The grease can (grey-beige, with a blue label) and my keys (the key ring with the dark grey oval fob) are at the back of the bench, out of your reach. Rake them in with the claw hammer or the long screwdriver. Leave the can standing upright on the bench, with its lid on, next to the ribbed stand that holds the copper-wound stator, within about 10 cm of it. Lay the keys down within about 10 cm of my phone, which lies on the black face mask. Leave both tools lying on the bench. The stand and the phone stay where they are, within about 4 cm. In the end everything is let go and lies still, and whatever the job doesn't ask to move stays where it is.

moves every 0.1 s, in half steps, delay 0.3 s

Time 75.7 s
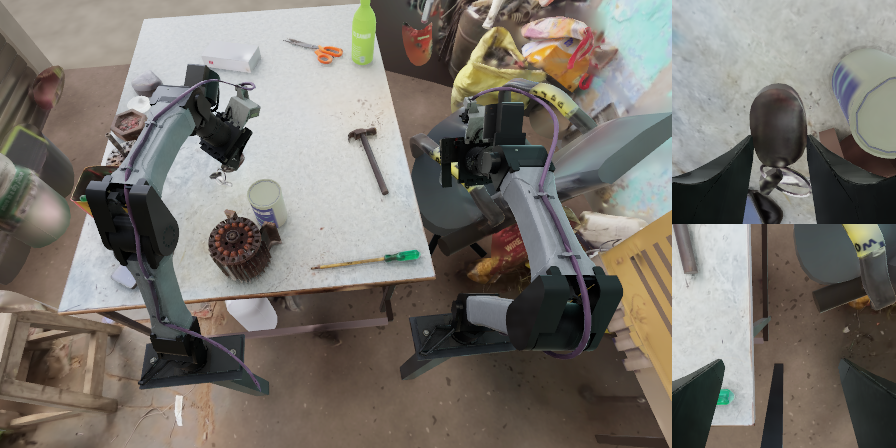C561 R568662378494576564599499510086 L429670395518592535581506442039

L422540460496466507490
L444528468496474507490
L453534466496476507490
L455544461498476506490
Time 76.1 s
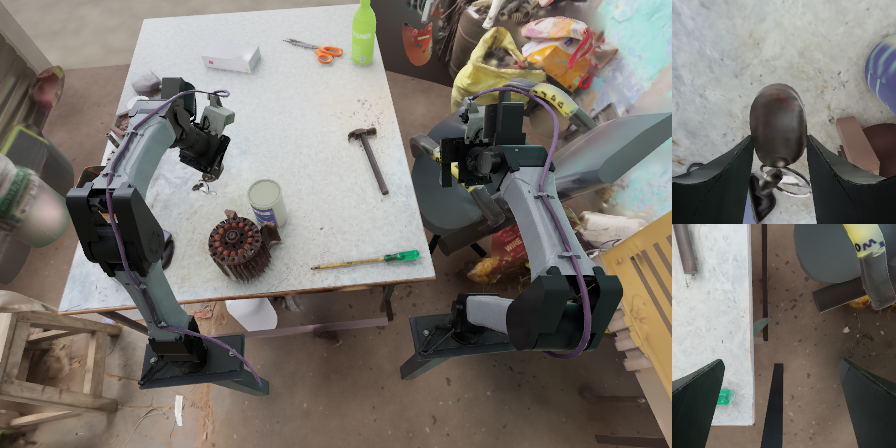C561 R568662378494576564599499510086 L416675390511593536590506457039

L446554448496474505490
L455540459496478505490
L458542457496478507490
L458546455496478507490
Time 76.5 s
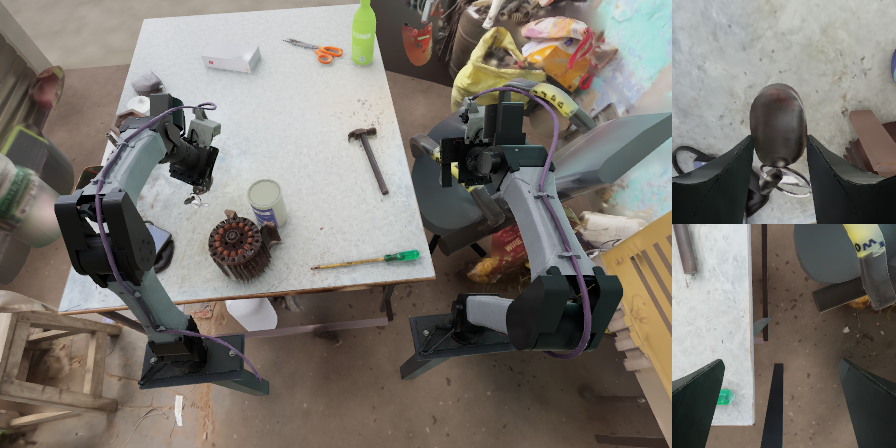C561 R568662378494576564599499510086 L409681385507593536594506467039

L451556443494476507490
L460544458494480507490
L467550460496482507490
L473558462498482508490
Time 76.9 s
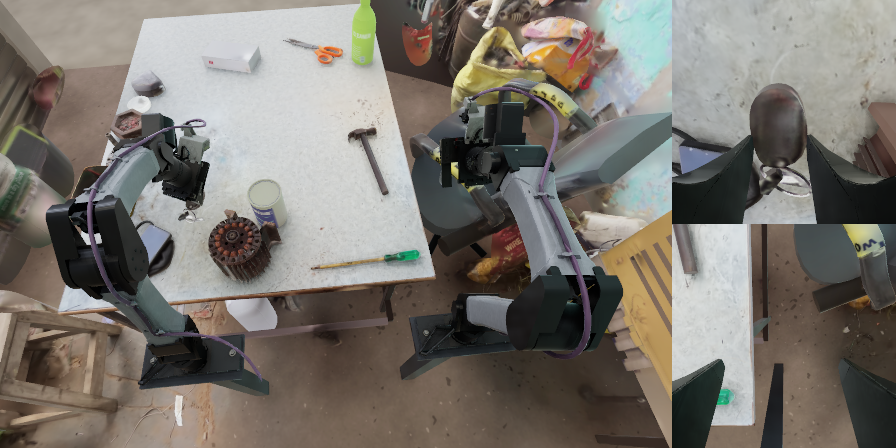C561 R568662378494576564599499510086 L403688378503593536597506477039

L476554458496484507490
L481556462494484507490
L488558470498486508490
L490550476498488508490
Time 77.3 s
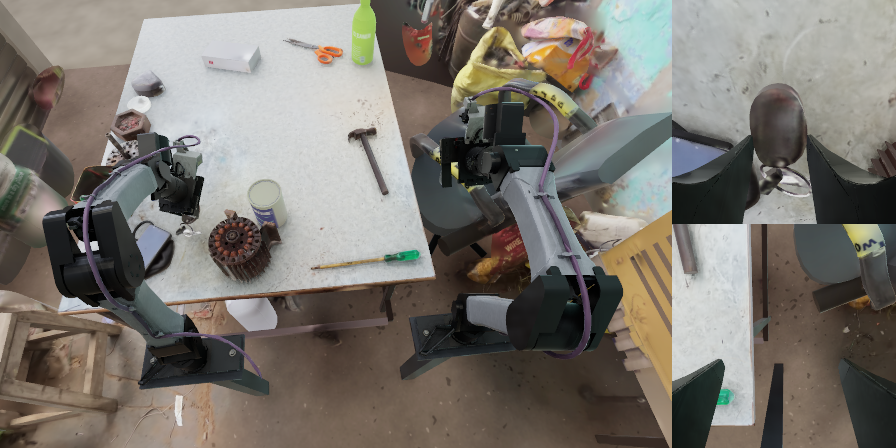C561 R568662378494576564599499510086 L399696372499594535599506485039

L489540478494492507490
L489530489496494507490
L490530491496496505490
L492530485495496505518
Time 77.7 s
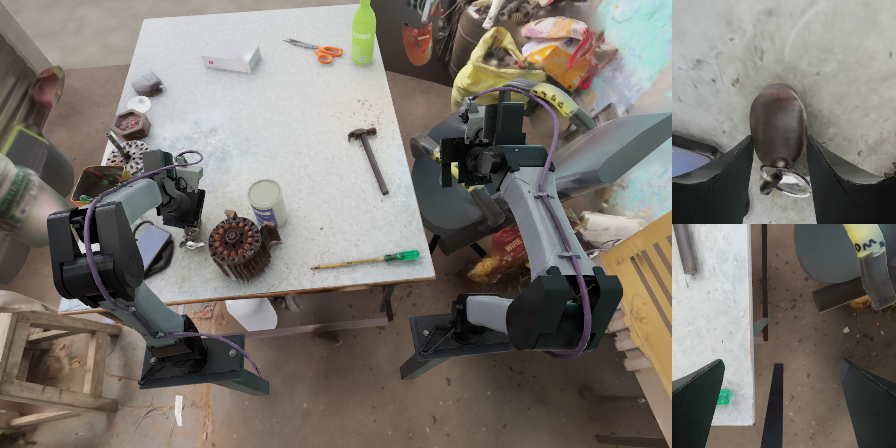C561 R568662378494576564599499510086 L399704368497594535599507490039

L492526485493496504518
L492524485493496504513
L491522487493496504500
L491522487493496504500
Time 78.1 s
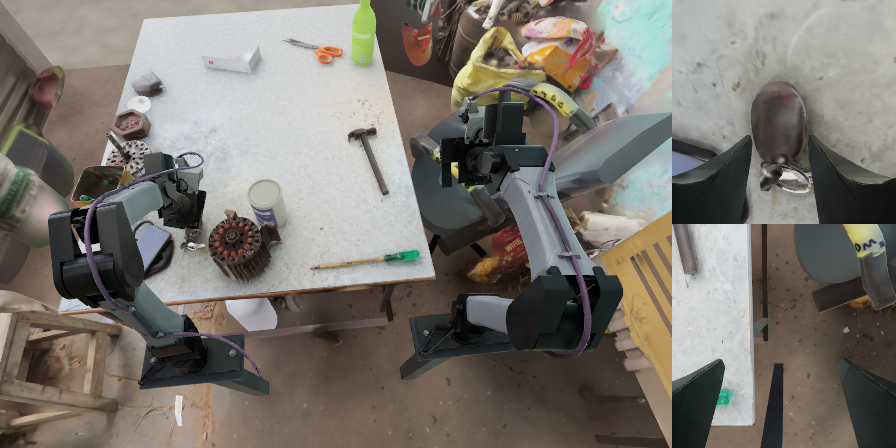C561 R568662378494576564599499510086 L398705369496593537599508490049

L491522487493496504500
L493494488493496504500
L495464488493496502500
L495426496
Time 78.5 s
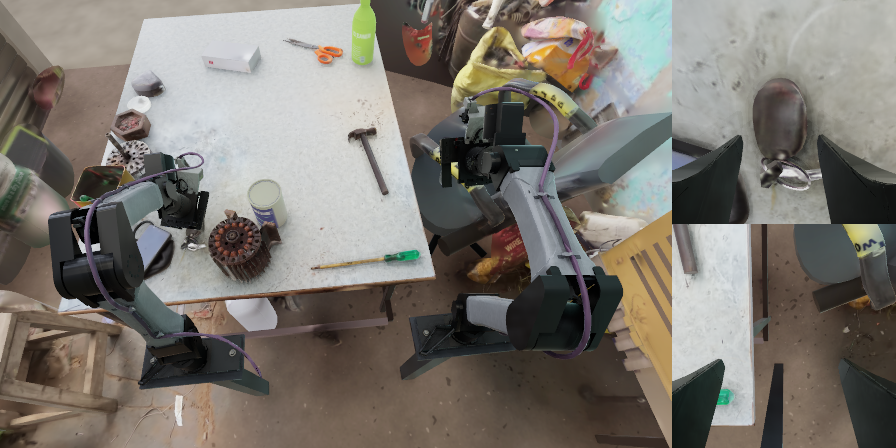C561 R568662378494576564599499510086 L398705369496593536599508490056

L490390520512496503500
L482356528524492502509
L478346519527488499509
L478344506526486497515
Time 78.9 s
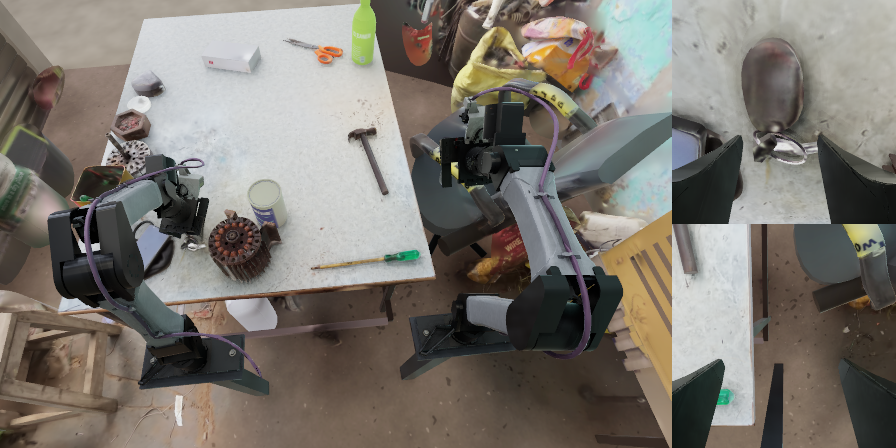C561 R568662378494576564599499510086 L398703362496597526599506491056

L481346501526484495510
L486348498527484491514
L486348496528486489509
L492370500525488490509
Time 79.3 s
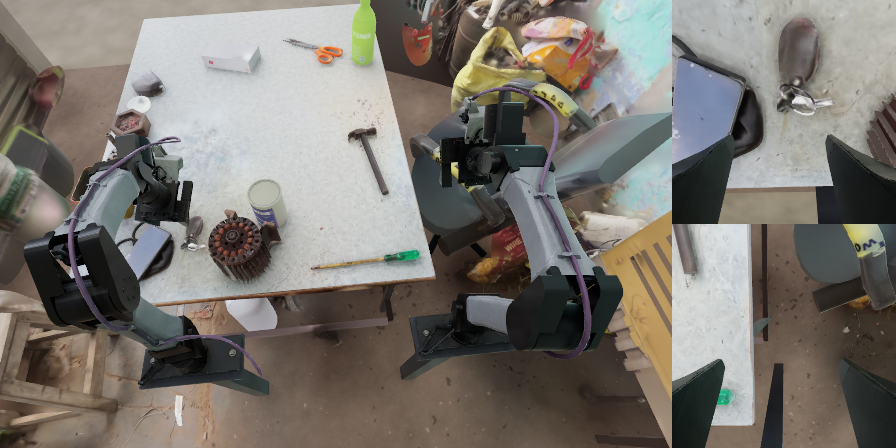C561 R568662378494576564599499510086 L395683361494595531600507499071

L497390503523492492505
L505428505518498495500
L506452508516500496500
L508464508511502497500
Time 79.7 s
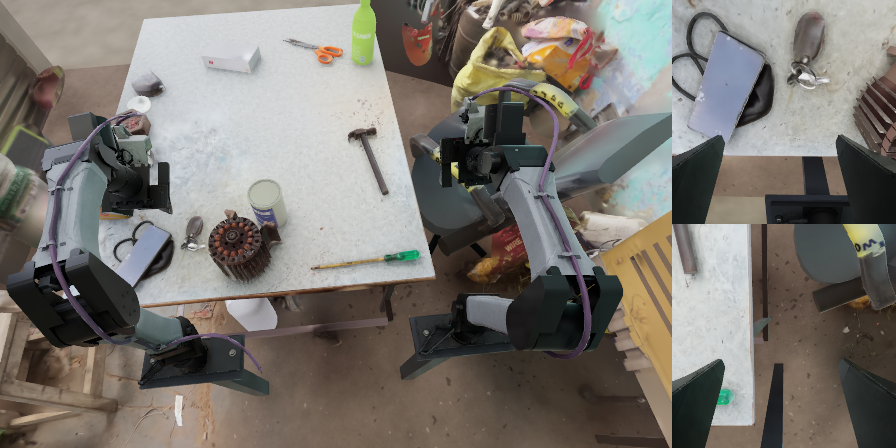C561 R568662378494576564599499510086 L391664358494593537600503509085

L506466508511502499500
L506466508511502499500
L506468510511502499500
L504474507508502500500
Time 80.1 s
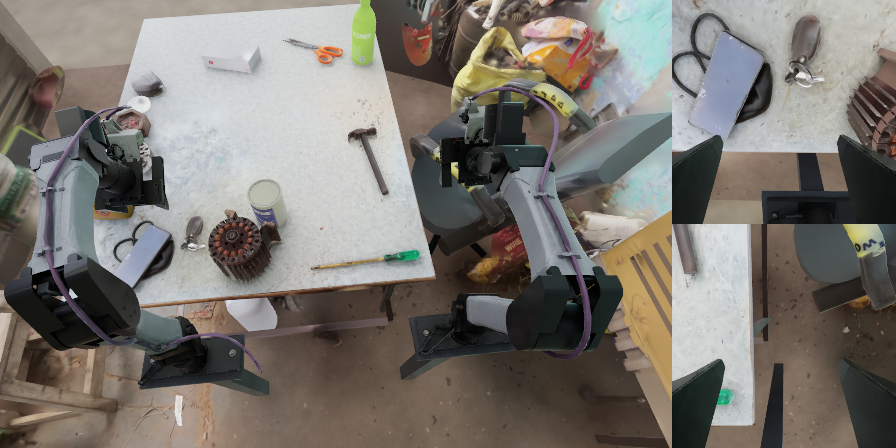C561 R568662378494576564599499510086 L391661357495592539599501510086

L503482503506500500500
L502490501
hold
hold
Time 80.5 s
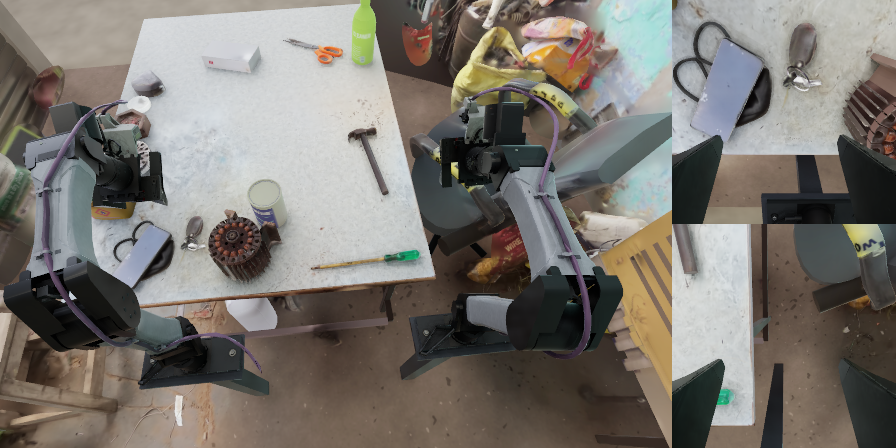C561 R568662378494576564599499510086 L391657359495590543600501510086

hold
hold
hold
hold
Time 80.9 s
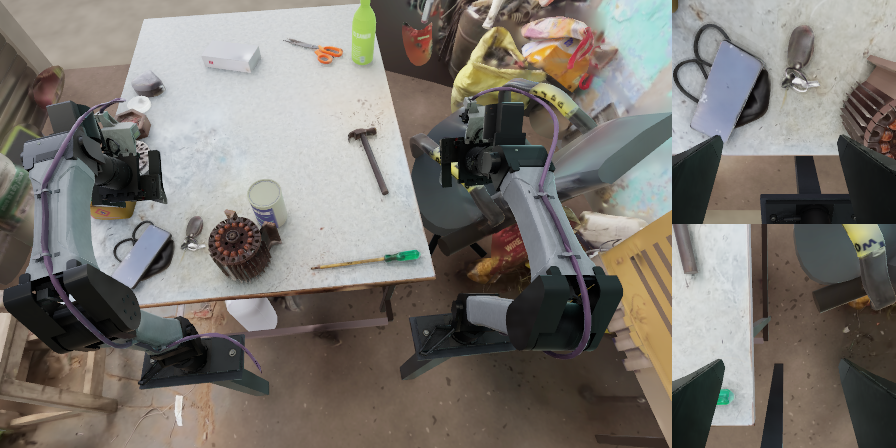C561 R568662378494576564599499510086 L392656359495590543600500510086

hold
hold
hold
hold
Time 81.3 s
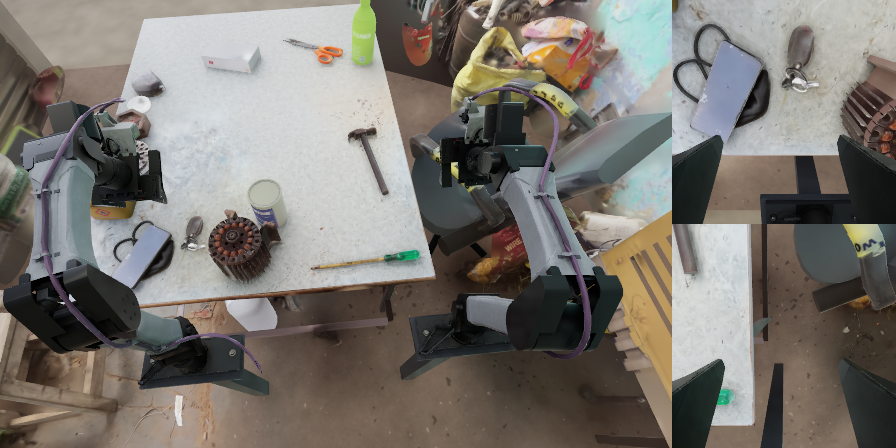C561 R568662378494576564599499510086 L392656359495590544600500510086

hold
hold
hold
hold
